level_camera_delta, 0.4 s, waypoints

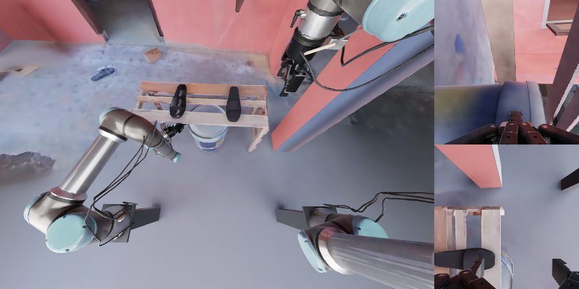R 225 368 376, -1 100 0, -7 0 -100, 88. L -238 881 541, 74 13 65, 10 -99 8, 0. Camera 1178, 0 92 38, 100 1 0

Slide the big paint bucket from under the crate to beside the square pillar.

R500500500500500500499 L507496479500501500501
